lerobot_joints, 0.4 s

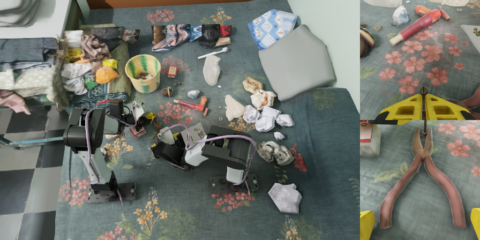R joints 68 100 29 24 34 30, 216 26 19, 73 31 -61, 41 -91 2, 94. L joints -7 109 36 30 56 38, 336 82 47, 30 -87 -38, -94 -33 1, 3. Camera -169 -22 981, 45 -3 -89, -7 -100 -1
{"right_j1.pos": 67.8, "right_j2.pos": 100.4, "right_j3.pos": 29.1, "right_j4.pos": 24.0, "right_j5.pos": 33.8, "right_j6.pos": 29.7, "right_grip.pos": 99, "left_j1.pos": -6.6, "left_j2.pos": 108.8, "left_j3.pos": 35.8, "left_j4.pos": 29.5, "left_j5.pos": 56.3, "left_j6.pos": 37.9, "left_grip.pos": 3}

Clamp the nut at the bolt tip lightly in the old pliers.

{"right_j1.pos": 67.9, "right_j2.pos": 101.5, "right_j3.pos": 29.2, "right_j4.pos": 24.3, "right_j5.pos": 33.9, "right_j6.pos": 30.5, "right_grip.pos": 100, "left_j1.pos": -7.8, "left_j2.pos": 106.4, "left_j3.pos": 32.4, "left_j4.pos": 30.7, "left_j5.pos": 55.2, "left_j6.pos": 36.3, "left_grip.pos": 0}
